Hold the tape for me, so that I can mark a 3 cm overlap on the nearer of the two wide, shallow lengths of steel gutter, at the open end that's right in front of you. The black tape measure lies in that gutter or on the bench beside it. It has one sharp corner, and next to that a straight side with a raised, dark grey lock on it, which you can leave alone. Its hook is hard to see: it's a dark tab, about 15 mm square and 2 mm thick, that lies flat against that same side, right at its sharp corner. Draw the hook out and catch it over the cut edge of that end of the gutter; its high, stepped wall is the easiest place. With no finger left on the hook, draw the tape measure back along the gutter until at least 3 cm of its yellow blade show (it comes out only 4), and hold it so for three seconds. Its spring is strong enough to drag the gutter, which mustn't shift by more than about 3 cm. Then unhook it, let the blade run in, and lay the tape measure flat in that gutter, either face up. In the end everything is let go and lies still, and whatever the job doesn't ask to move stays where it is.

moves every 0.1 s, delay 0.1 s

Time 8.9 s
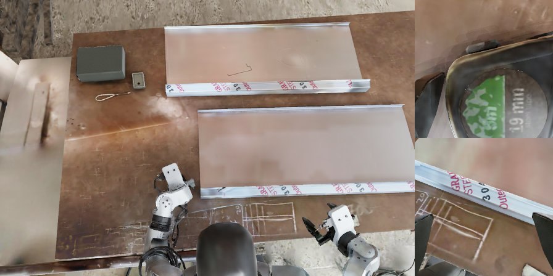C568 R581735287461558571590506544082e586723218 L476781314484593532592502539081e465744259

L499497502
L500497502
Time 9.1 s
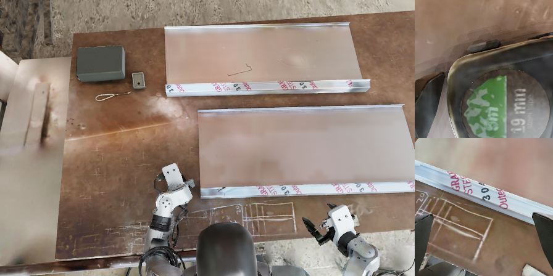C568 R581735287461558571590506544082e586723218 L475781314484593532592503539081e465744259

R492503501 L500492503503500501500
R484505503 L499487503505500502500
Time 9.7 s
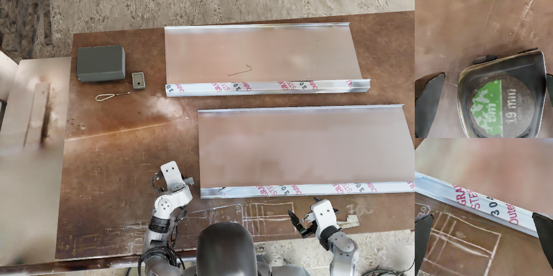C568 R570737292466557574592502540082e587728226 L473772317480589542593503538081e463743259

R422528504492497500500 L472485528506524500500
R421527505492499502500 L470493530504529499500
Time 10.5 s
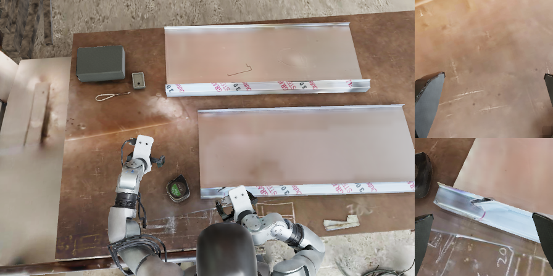C568 R515755302468567567592506538082e568737264 L453763341518580557595500470081e448718271

R435526512498501494500 L481504504499507502500
R435524514499501495500 L487502500500502502500
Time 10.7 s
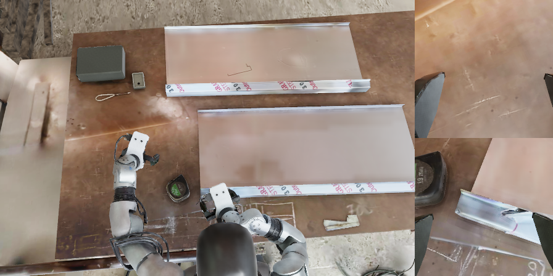C568 R507759304471569566593504537082e559738267 L451764342521580556593500464081e450716273

R437521514500501496500 L492500499
R440519515501501496500 L496497501
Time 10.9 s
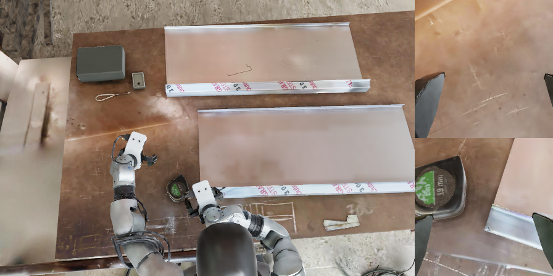C568 R495763306473571565593503536082e548738270 L449765342521581555593501463081e451716273

R454513512502500497500 L497497501
R467509509502499497500 L497497501
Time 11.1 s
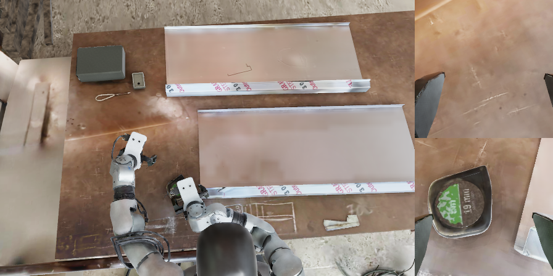C568 R483768309476573564594501535082e538735271 L449765342521581555593501463081e451716273

R482502505502499499500 L497497501
R488496501503498500500 L498498501
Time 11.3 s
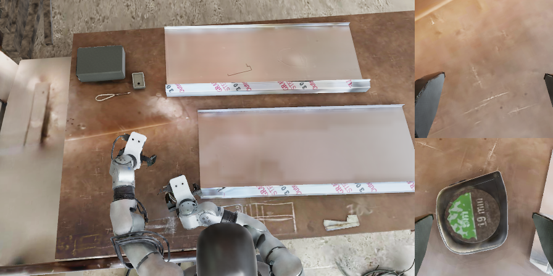C568 R482770310478574564594500533082e534733271 L449765342521581555593502463081e451716273

R491492499503497501500 L498498501
R490490498504496501500
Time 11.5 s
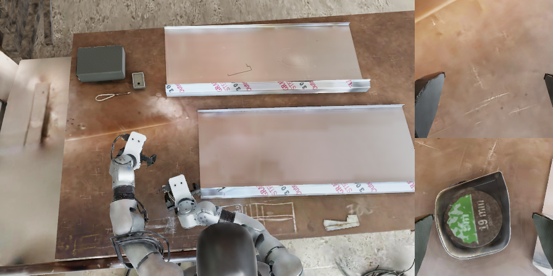C568 R482770311479574564595499532082e533733271 L448765342521580556593502463081e451716273

R490491498503496501500
R490490498503496502500
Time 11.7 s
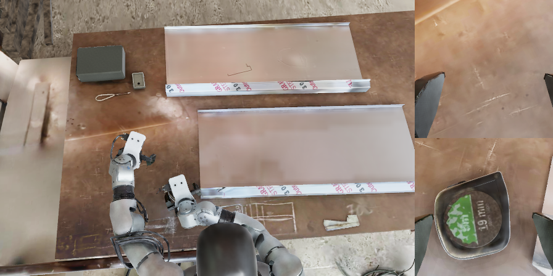C568 R481770311478574564594499533082e533733271 L448764342520580556593502464081e451716273

R492492498503497501500
R494495498502498501500
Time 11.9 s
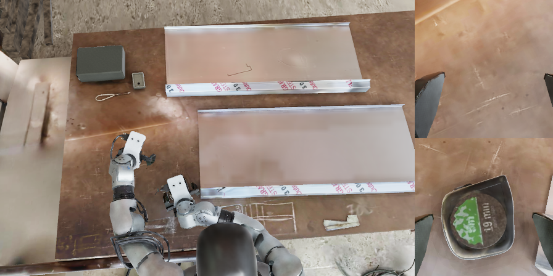C568 R480769311477572565594499534082e533732271 L448764342520580556593502464081e451716273

R498498500
hold
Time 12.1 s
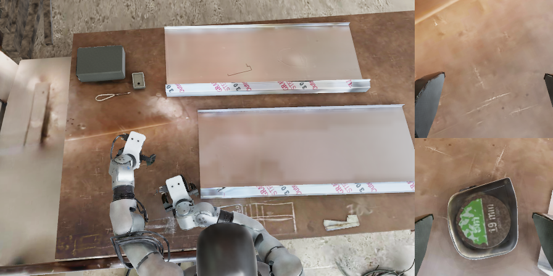C568 R479768311476572565594499535082e533732271 L448764342520580556593502464081e451716273

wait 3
R499503502
R498506504500499500500
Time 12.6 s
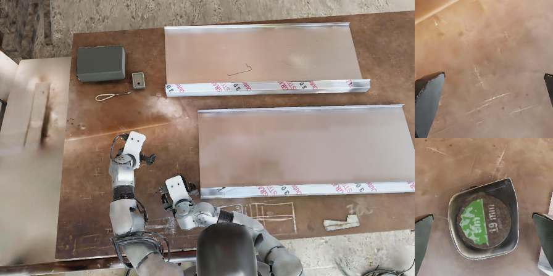C568 R479768311476572565594499535082e532732271 L448764342520580556593502464081e451716273

R498510506
R498512505
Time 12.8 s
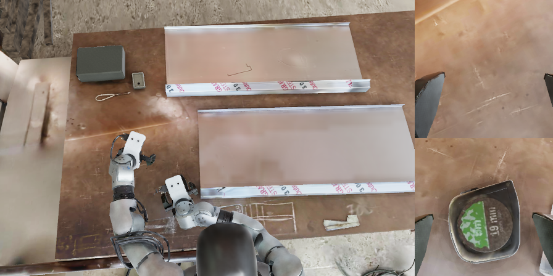C568 R478770312475572565593499536082e532732272 L448764342520580556593502464081e451716273

R498512505500499500500
R499510504
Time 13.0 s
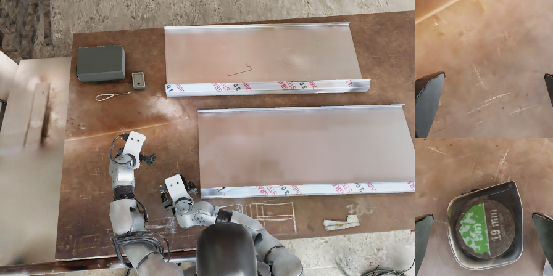C568 R478772313475572565593499537082e532732272 L448764342520580556593502464081e451716273

R499509504
R499509503
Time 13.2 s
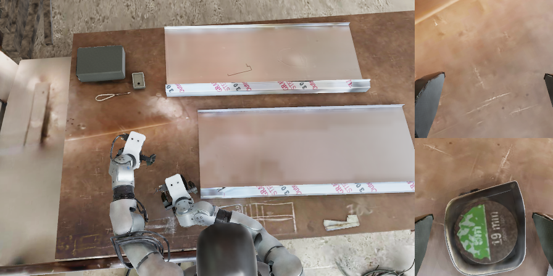C568 R478773313474572565593499537082e531731272 L448764342520580556593502464081e451716273

R498509503
R499508503
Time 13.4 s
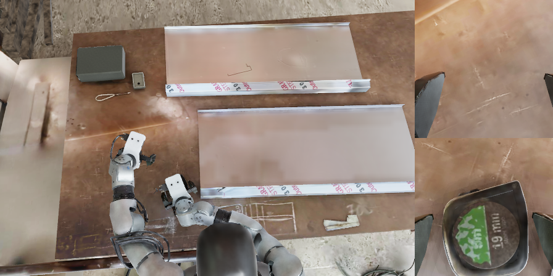C568 R478774314474572565593499538082e531731271 L448764342520580556593502464081e451716273

R499507503
R500506503
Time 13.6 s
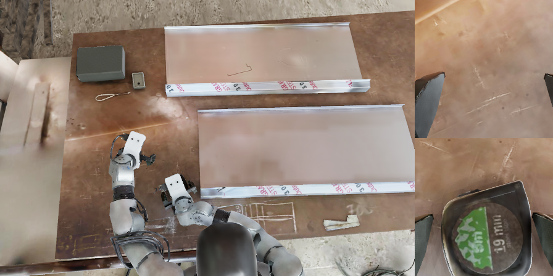C568 R477776314474572565593499537082e530731271 L448764342520580556593502464081e451716273

R500505502
R500504502
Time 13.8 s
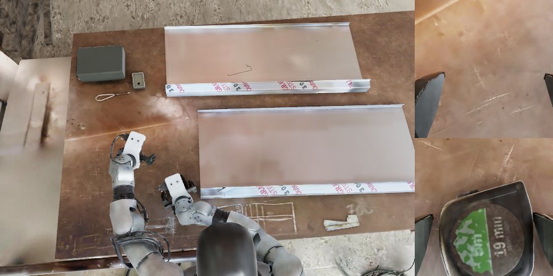C568 R477776315474572565593499537082e530731271 L448764342520580556593502464081e451716273

R499504501
R499505501
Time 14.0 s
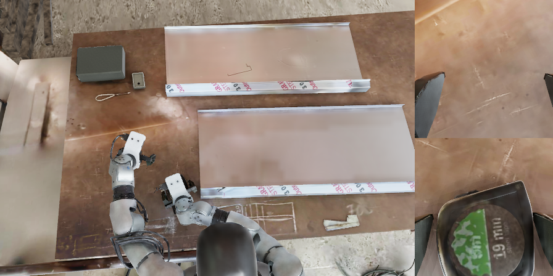C568 R477777315474572565593499537082e530731271 L448764342520580556593502464081e451716273

R499505501
R500505502
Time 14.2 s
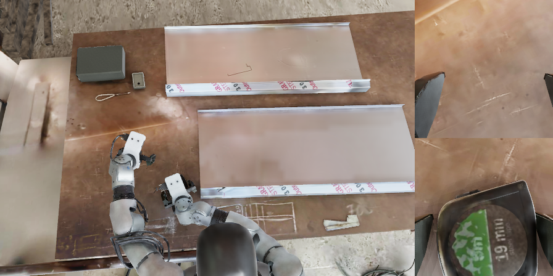C568 R477778315474572565593500537082e529731271 L448764342520580556593502464081e451716273

R500504502
R500504502
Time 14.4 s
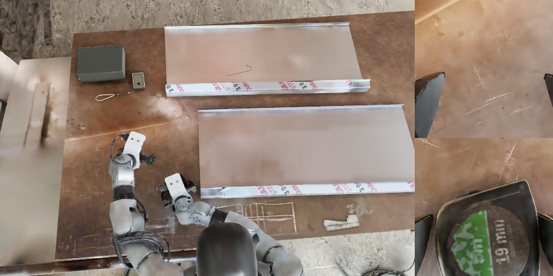C568 R477779315474572565593499537082e529730271 L448764342520580556593502464081e451716273

R499504501
R500504501
